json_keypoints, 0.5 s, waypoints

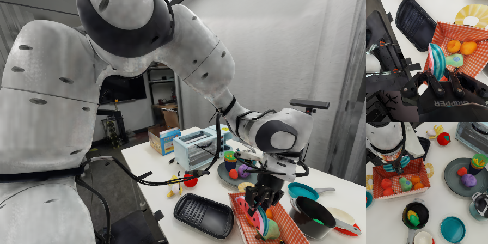R 482 -102 149, -30 12 -95, 89 -31 -32, 41. Camera 110 -280 590, 52 80 -29, 82 -56 -9
{"arm": {"points": [517.7, -116.4, 262.1, 454.4, -92.4, 158.4, 509.2, -111.6, 138.6]}}

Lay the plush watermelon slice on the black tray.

{"arm": {"points": [454.9, 26.0, 245.8, 404.2, 20.1, 136.6, 424.1, 22.4, 129.4]}}
